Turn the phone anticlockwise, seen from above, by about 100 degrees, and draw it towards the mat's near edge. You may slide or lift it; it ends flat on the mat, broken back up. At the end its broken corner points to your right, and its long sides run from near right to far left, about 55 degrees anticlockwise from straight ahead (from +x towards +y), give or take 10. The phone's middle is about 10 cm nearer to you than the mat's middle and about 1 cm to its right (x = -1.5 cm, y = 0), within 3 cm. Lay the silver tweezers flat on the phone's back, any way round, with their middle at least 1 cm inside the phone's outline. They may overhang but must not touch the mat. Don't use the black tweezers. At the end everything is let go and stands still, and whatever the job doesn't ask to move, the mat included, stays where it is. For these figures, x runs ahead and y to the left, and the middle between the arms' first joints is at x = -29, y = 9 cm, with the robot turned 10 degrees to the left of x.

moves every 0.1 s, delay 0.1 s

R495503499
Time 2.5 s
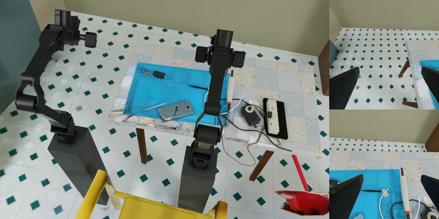C555 R553716466517565574598495482087 L403713494510563577599505484087

R490506497499501501500
R490505497
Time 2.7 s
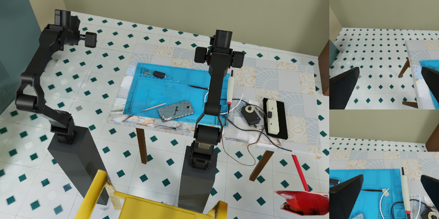C555 R551717466517565574598495482086 L403713494510563577599505484087

R490504497500502501500
R489506497499502501500
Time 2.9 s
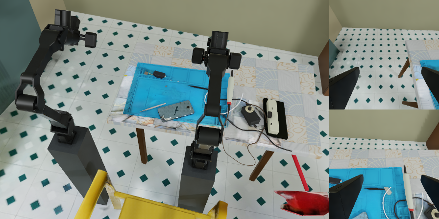C555 R549718465517566573598495482086 L403713494510563577599505484087

R488506497
R487506497499502501500
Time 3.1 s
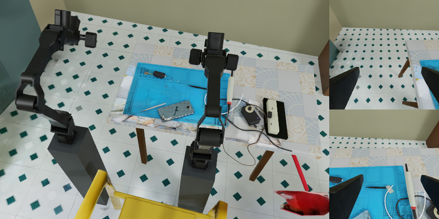C555 R547720465517567573598496480086 L403713494510563577599505484087

R488507497
R488506497499502501500
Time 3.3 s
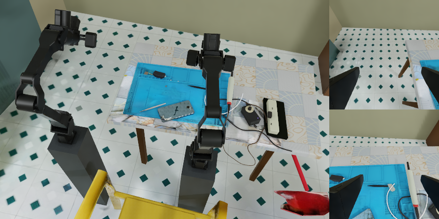C555 R544721464518567572598496479086 L403713494510563577599505484087

R493504497
R493503497499502501500
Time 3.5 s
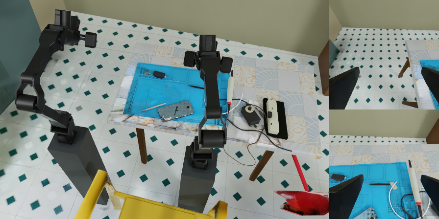C555 R542722464518568571598496479086 L403713494510563577599505484087

R490505497499502501500
R487506497499502501500
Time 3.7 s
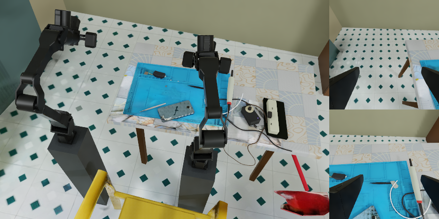C555 R540723463519569570597497477086 L403713494510563577599505484087

R488507497499502502500
R488507497499503502500
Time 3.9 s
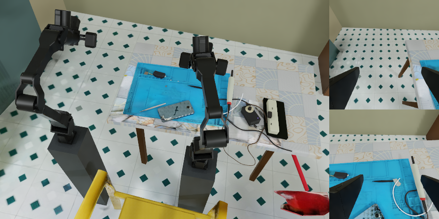C555 R537724462519569570597497476086 L403713494510563577599505484087

R488507497498503501500
R488506497499502501500
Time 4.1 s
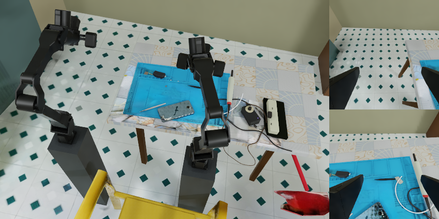C555 R534726462520570568597498474086 L403713494510563577599505484087

R491505498
R491506497499502501500
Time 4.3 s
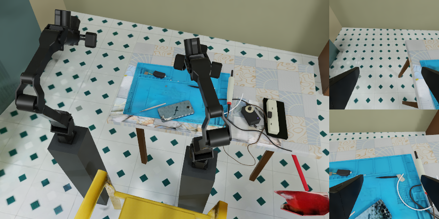C555 R532727461520571568596498474086 L403713494510563577599505484087

R489506497498503502500
R488507497498503502500
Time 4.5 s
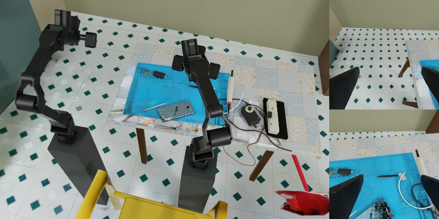C555 R530728460520572566596499472086 L403713494510563577599505484087

R488507497498503502500
R488507497498503502500
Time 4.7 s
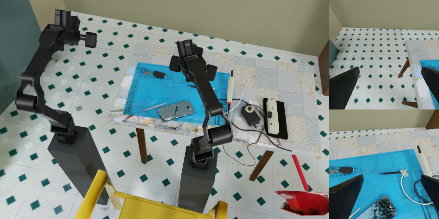C555 R527730460521573565596499470086 L403713494510563577599505484087

R487507497498502502500
R488506498499502502500
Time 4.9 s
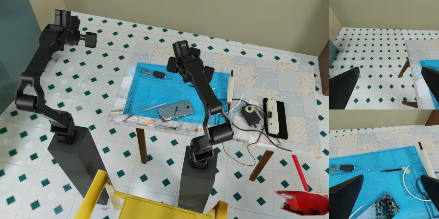C555 R525731459521574563595500468086 L403713494510563577599505484087

R491505498499502501500
R496503499
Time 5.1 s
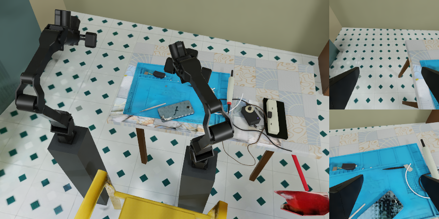C555 R523732458521575563595501467086 L403713494510563577599505484087

hold
hold
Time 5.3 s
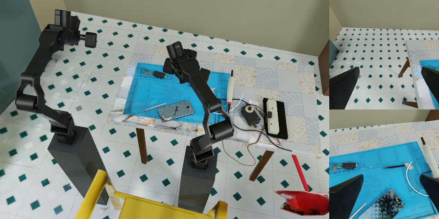C555 R522733458522575562594500467086 L403713494510563577599505484087

hold
R496503499495500502500
R491506498490500504500
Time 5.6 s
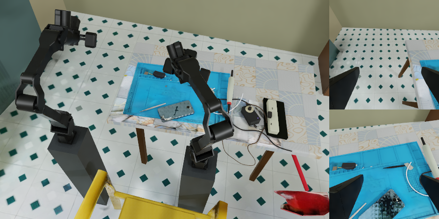C555 R522733458522576561594500467086 L403713494510563577599505484087

R488508497489500504500
R488507497491500503500
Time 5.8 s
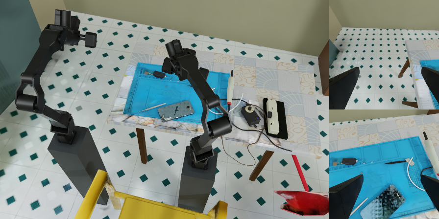C555 R520735457519582554594500467086 L403713494510563577599505484087

R488507497493500502500
R491506497494500502500
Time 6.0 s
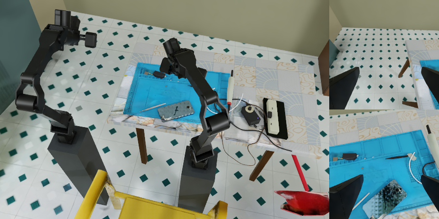C555 R517736457518585550594499467086 L403713494510563577599505484087

R491507497495500502500
R489508497495500502500
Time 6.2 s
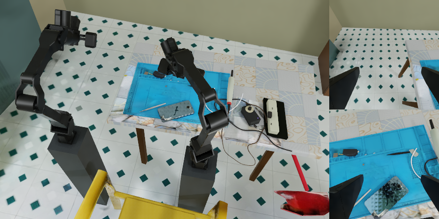C555 R516737456517587547594499467086 L403713494510563577599505484087

R487509497495500502500
R487508498495501502500
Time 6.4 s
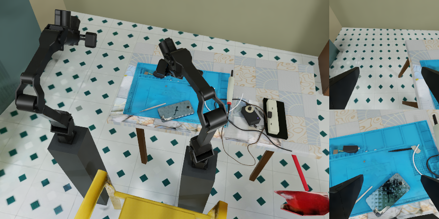C555 R513739455516589543594500467086 L403713494510563577599505484087

R488507497495500502500
R492504498
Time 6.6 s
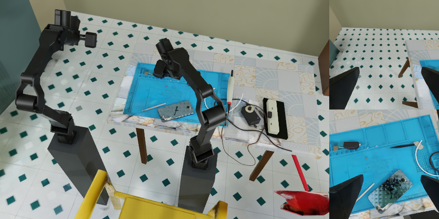C555 R511740455515590540594500466086 L403713494510563577599505484087

R493505498498501501500
R490507498497502501500
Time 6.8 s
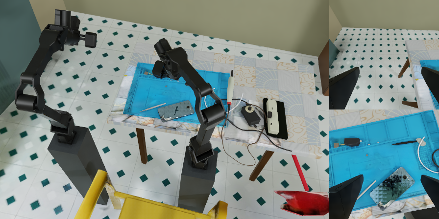C555 R510741454514591539594500466086 L403713494510563577599505484087

R487510497497502502500
R488509497497502503500
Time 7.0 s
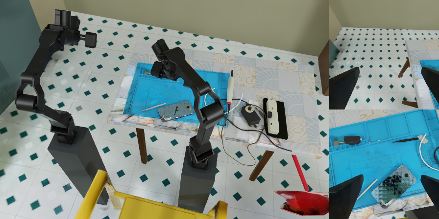C555 R507743454514592536593500464086 L403713494510563577599505484087

R488509497496503503500
R488509498496503502500
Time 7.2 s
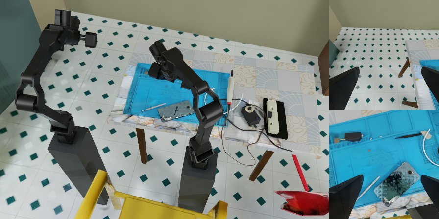C555 R505745453513593534593501463086 L403713494510563577599505484087

R489508498497502502500
R490508498498502502500
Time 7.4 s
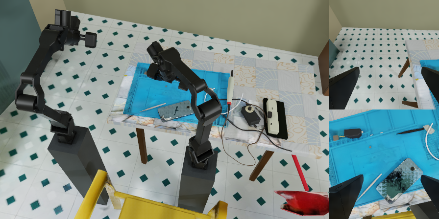C555 R502747453513594531592501461086 L403713494510563577599505484087

R489508497497503502500
R488509497497503502500
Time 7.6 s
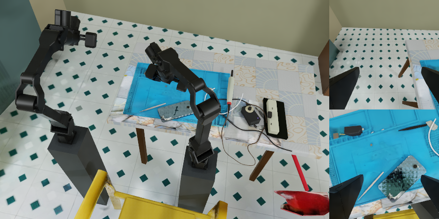C555 R500748452512595530591501459086 L403713494510563577599505484087

R489510497497503503500
R488510498497503503500
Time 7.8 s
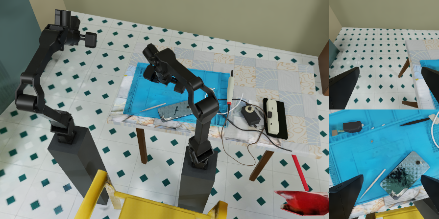C555 R498749451511595528591501458086 L403713494510563577599505484087

R488511497496503502500
R489509497496503502500
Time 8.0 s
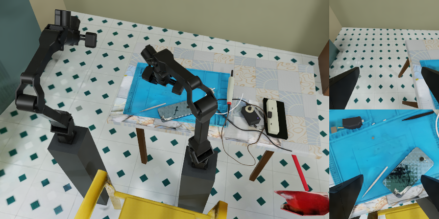C555 R495752451510596525589502455086 L403713494510563577599505484087

R489509497494506504500
R489510497491511506500
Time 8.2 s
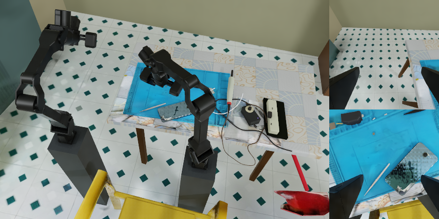C555 R493754450509597521588502453086 L403713494510563577599505484087

R492507498493509505500
R493507498493509505500
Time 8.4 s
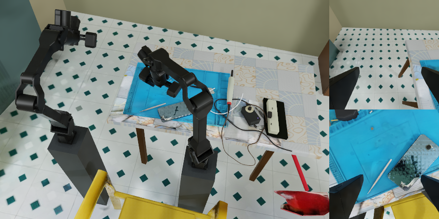C555 R491756449507599514583502445086 L403713494510563577599505484087

R491509498491511505500
R493507498492509504500
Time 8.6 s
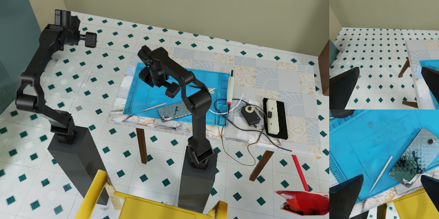C555 R490757449505600508580501439086 L403713494510563577599505484087

R493507498492510503500
R492509497490512504500
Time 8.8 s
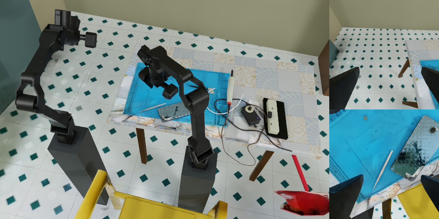C555 R488758449503600504577500436086 L403713494510563577599505484087

R493507498493510503500
R493507499497509501500
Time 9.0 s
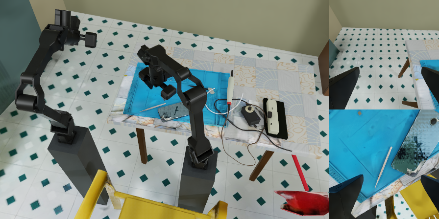C555 R486760448500600496569497428086 L403713494510563577599505484087

R492509499500511500500
R494508499500510500500
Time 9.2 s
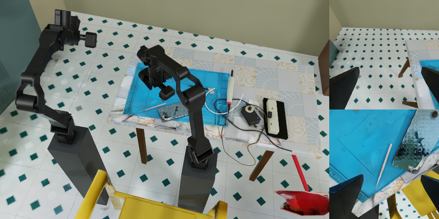C555 R485762448501600496565497424086 L403713494510563577599505484087

R494508498500509500500
R493510498500510500500
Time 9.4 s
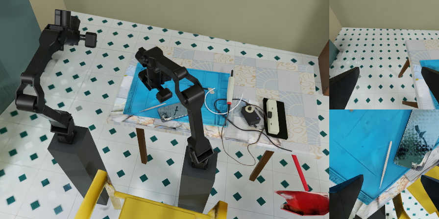C555 R484763448501600496561496421086 L403713494510563577599505484087

R495508499500509500500
R495508499500508500500
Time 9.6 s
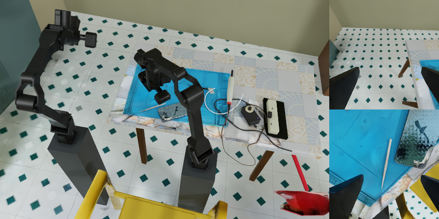C555 R482765447500600496553496416086 L403713494510563577599505484087

R495508499501507500500
R495510499500507500500
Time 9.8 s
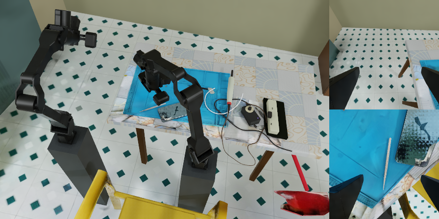C555 R481767447500600496550497413086 L403713494510563577599505484087

R497505499500504500500
R498505499500503500500
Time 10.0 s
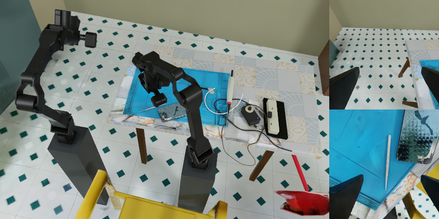C555 R481768447501600496547497412086 L403713494510563577599505484087

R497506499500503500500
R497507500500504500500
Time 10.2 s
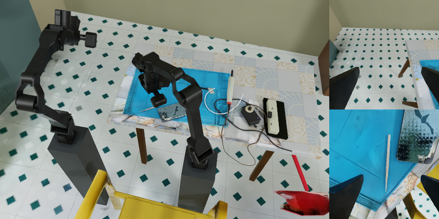C555 R480769447500600497545497411086 L403713494510563577599505484087

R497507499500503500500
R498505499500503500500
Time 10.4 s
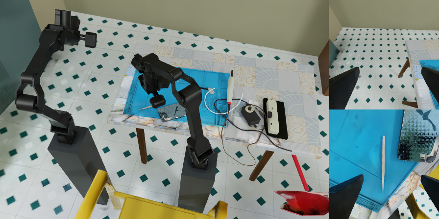C555 R479771447500600497543497410086 L403713494510563577599505484087

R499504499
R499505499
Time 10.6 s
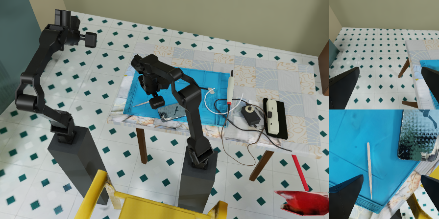C555 R479771447500600497541497409086 L403713494510563577599505484087

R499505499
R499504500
